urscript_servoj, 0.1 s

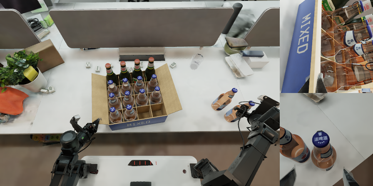R joints -49 66 58 -33 -12 -9, 257 -538 227, 64 -42 -64, -55 -83 0, 62. L joints -6 19 14 -15 17 -55, 234 226 154, 84 -40 -37, 9 -56 82, 4. Camera -8 2 896, 48 0 -87, 0 -100 0
servoj([-0.8484, 1.1507, 1.0176, -0.5734, -0.2125, -0.1545]) # right
rq_move(75) # right
servoj([-0.1038, 0.3337, 0.2372, -0.2551, 0.3039, -0.9564]) # left
rq_move(243) # left

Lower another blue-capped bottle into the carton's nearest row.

servoj([-0.8445, 1.1645, 1.0164, -0.5620, -0.2109, -0.1543]) # right
rq_move(74) # right
rq_move(255) # left
